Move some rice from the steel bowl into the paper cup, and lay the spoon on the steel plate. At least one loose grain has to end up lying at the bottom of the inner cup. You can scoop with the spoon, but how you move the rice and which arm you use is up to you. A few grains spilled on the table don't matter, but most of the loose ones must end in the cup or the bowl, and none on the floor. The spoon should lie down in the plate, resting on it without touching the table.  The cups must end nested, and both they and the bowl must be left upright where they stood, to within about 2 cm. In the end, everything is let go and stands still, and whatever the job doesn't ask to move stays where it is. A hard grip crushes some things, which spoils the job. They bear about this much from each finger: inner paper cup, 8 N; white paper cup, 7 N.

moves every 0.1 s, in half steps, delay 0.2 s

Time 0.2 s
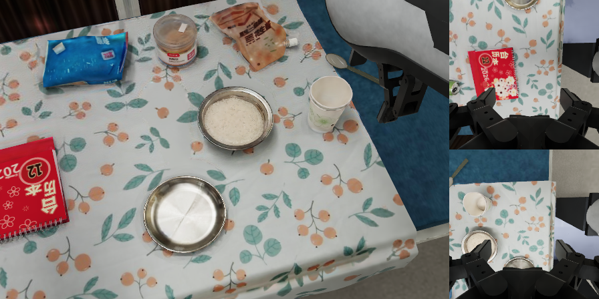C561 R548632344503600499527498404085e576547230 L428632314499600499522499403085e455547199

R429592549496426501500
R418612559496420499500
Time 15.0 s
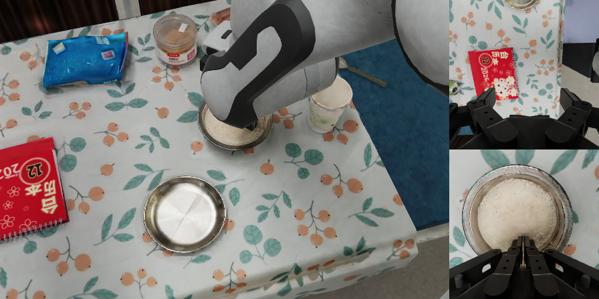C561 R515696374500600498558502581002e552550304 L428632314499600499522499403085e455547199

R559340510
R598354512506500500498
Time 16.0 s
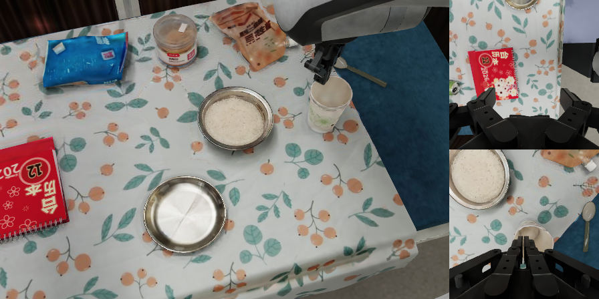C561 R548674381500600497558502581002e564542288 L427632314499600499522499403085e455547199

R513554499
R506552502
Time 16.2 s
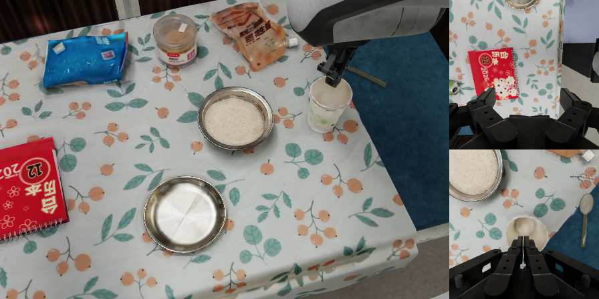C561 R551677381500600498558502581002e564543290 L427632314499600499522499403085e455547199

R505538504
R505524504
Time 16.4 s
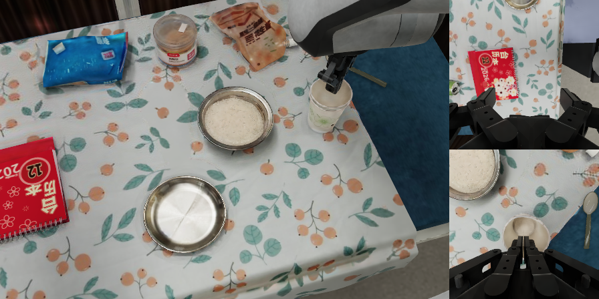C561 R551681380500600497558502581002e564544293 L427632314499600499522499403085e455547199

R505510504506500500498
R505500504506500500498
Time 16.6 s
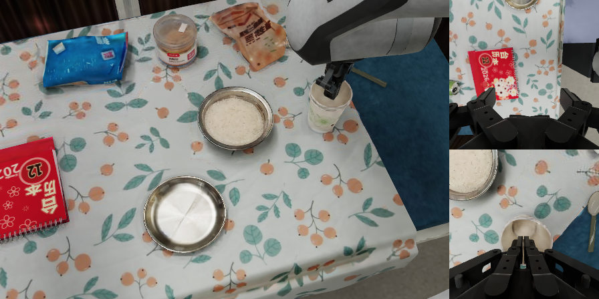C561 R551685380500600497558503581002e564545295 L427632314499600499522499403085e455547199

R505494504506500500498
R505494504506500500498
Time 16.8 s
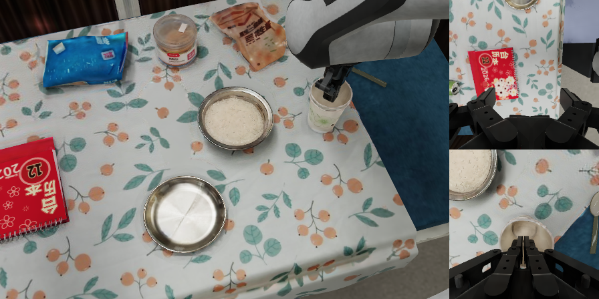C561 R551685380500600497558503581002e564545296 L427632314499600499522499403085e455547199

R505494504506500500498
R505494504506500500498
R505494504506500500498
R505494504506500500498
R506494502
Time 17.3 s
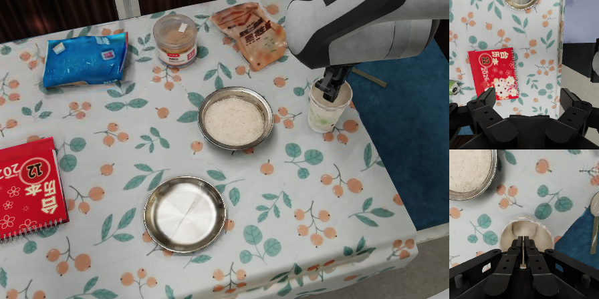C561 R551685381500600498558502581002e564545296 L427632314499600499522499403085e455547199

R505496497
R504496495
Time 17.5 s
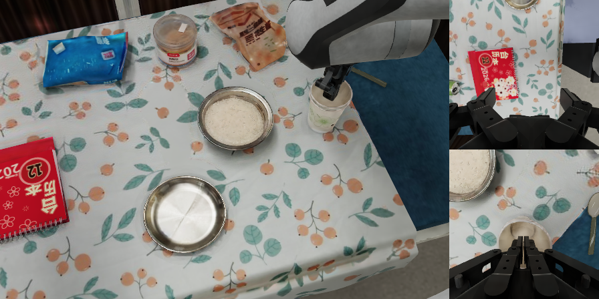C561 R551685381499600499558501581002e564545296 L427632314499600499522499403085e455547199

R500494494
R497494495
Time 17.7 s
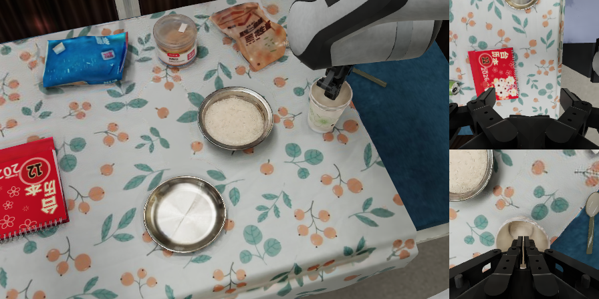C561 R552685381499600499558501581002e564545296 L427632314499600499522499403085e455547199

R497492495
R497492495
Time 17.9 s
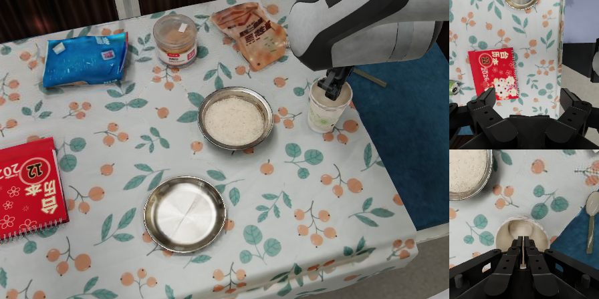C561 R552685381500600499558501581002e564545296 L427632314499600499522499403085e455547199

R497492495502500499514
R497492495502500499507
R497494495501500498507
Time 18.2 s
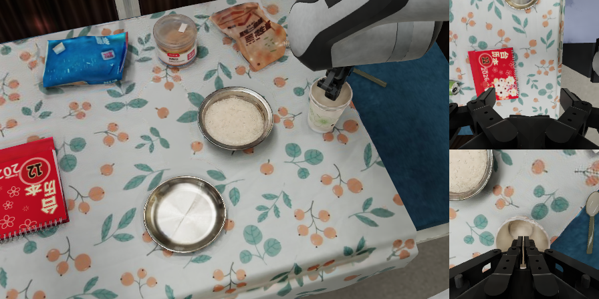C561 R552685381499600499558501581002e564545296 L427632314499600499522499403085e455547199

R497492495
R499492496
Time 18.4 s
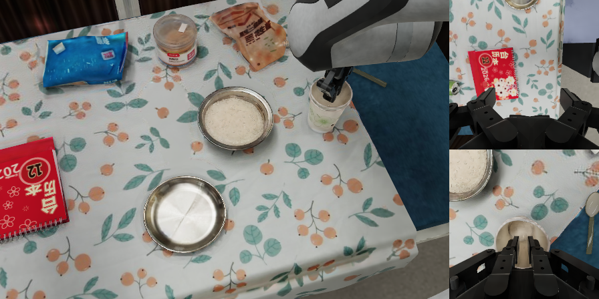C561 R552685382499600500558501581009e564545296 L427632314499600499522499403085e455547199

R499492496
R499492496
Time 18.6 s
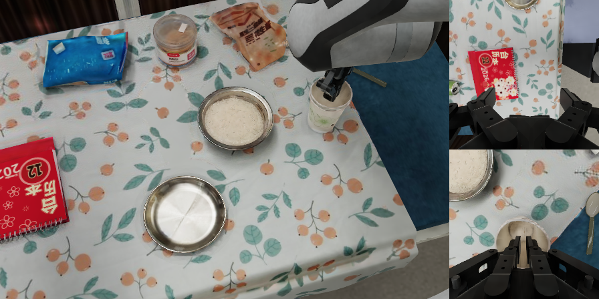C561 R552685381499600500558501581009e564545296 L427632314499600499522499403085e455547199

R499492496
R499492496
R499492496
R500494494
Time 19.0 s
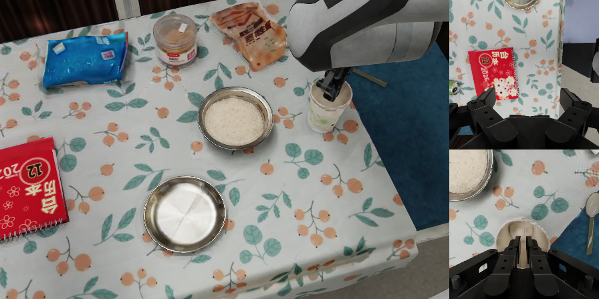C561 R552685382500600500558501581009e564545296 L427632314499600499522499403085e455547199

R502496494
R502498494
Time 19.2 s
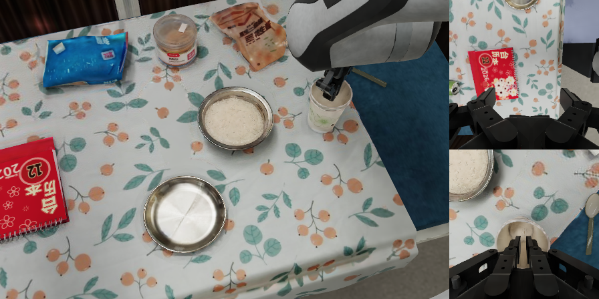C561 R551684382500600500558500582009e563545295 L427632314499600499522499403085e455547199

R504498495
R504500495
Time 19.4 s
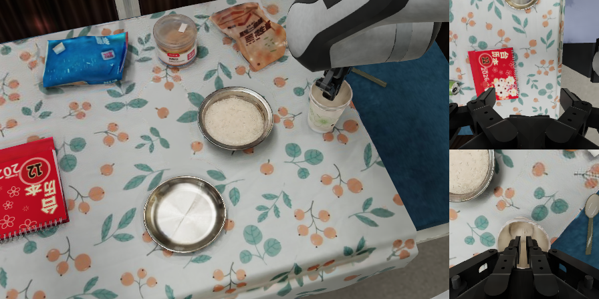C561 R551684381500600500558500582009e563545295 L427632314499600499522499403085e455547199

R504500495
R504500495
R503500497
R503500497
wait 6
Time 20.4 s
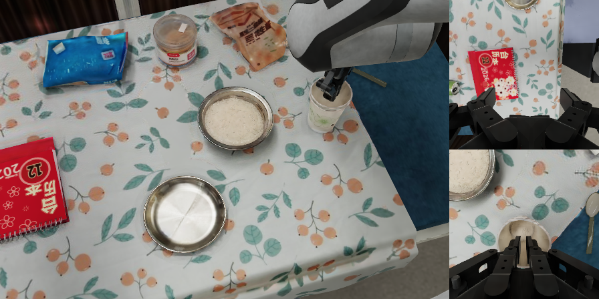C561 R551684381500600500558500581009e564544295 L427632314499600499522499403085e455547199

hold
hold
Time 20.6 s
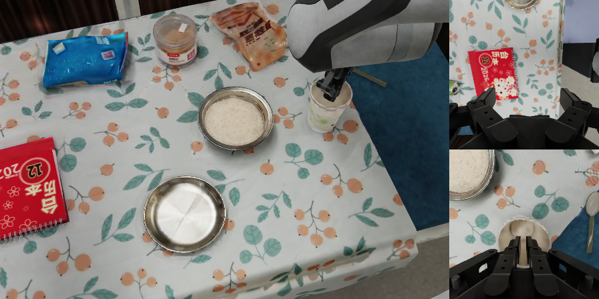C561 R552684381500600500558500581009e564544295 L427632314499600499522499403085e455547199

R499470502
R501440502
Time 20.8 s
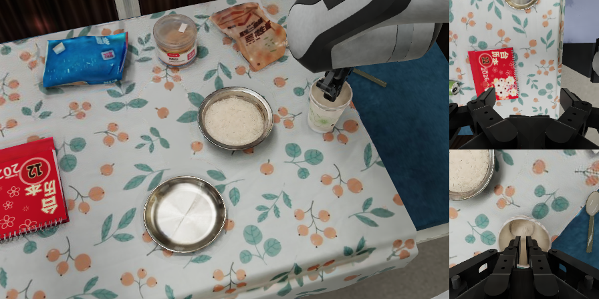C561 R552684381500600499558500581009e564544295 L427632314499600499522499403085e455547199

R524420533
R546412566502498501500
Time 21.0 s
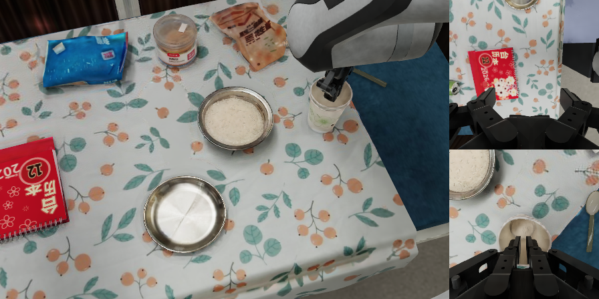C561 R552682380500600499558501581009e564544293 L427632314499600499522499403085e455547199

R572438602
R589474624501492502500
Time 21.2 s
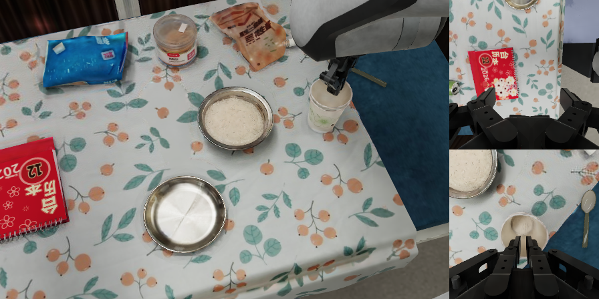C561 R553675383501600499559500581009e565543290 L427632314499600499522499403085e455547199

R590518626499490502507
R582552624498488501507
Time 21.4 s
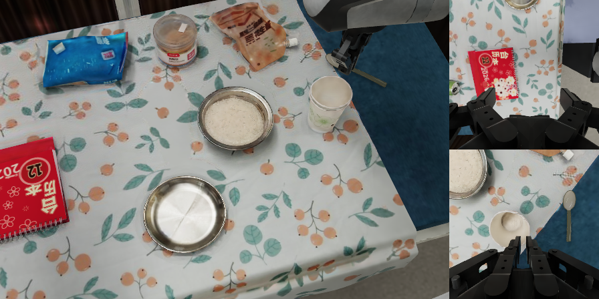C561 R559669390501600501559499581009e566543290 L427632314499600499522499403085e455547199

R559586605495488503516
R538604589495488503510
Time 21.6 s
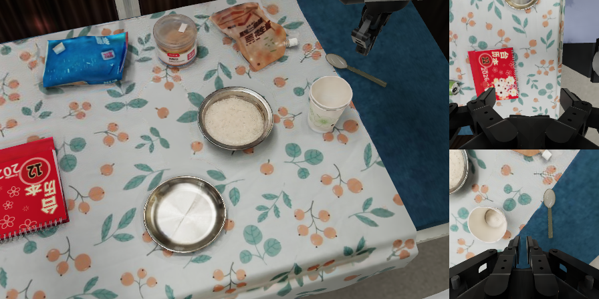C561 R567669397501600502558497581016e567545295 L427632314499600499522499403085e455547199

R517606567496490505509
R507600552498490506500
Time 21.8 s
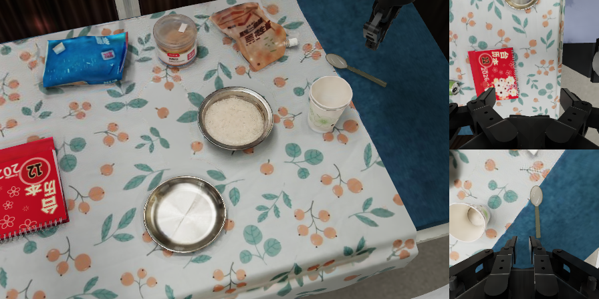C561 R572676403502600500556499583026e567549304 L427632314499600499522499403085e455547199

R500584539500490506500
R495570532502492507500
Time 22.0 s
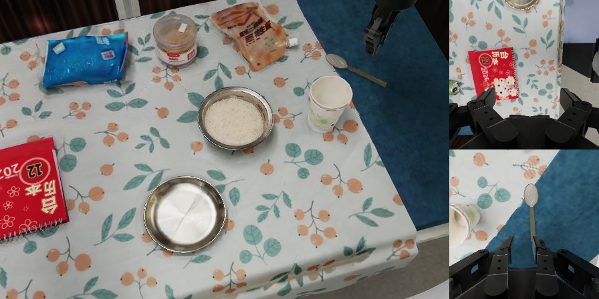C561 R573683405503600498555500584026e567552309 L427632314499600499522499403085e455547199

R494552529504494507500
R495542528504494507500
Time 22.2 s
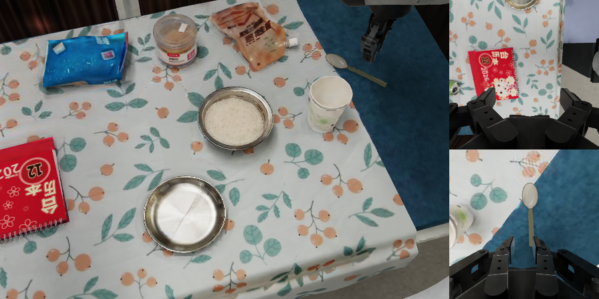C561 R573686405503600498554500584026e567553312 L427632314499600499522499403085e455547199

R493530525504494507500
R493524525504496507500
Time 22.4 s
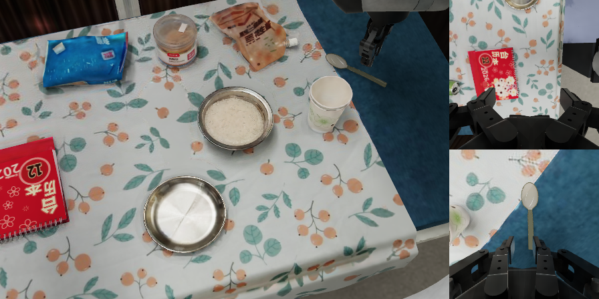C561 R573689405503600498554500584026e567554313 L427632314499600499522499403085e455547199

R493520525504496507500
R493520525504496507500
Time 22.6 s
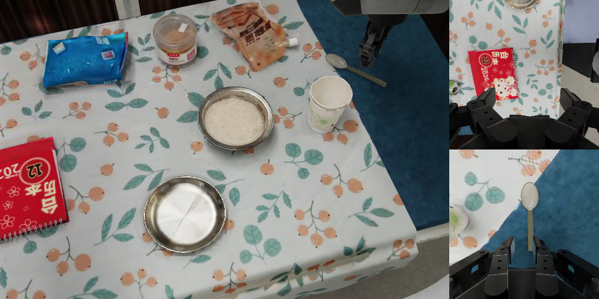C561 R573689405503600498553500585026e567555313 L427632314499600499522499403085e455547199

R493520525502496507500
R494520523502496507500
R494520523502496507500
R494520523502496507500
R494520523502496507500
R494520523502496507500
R494520521502498507500
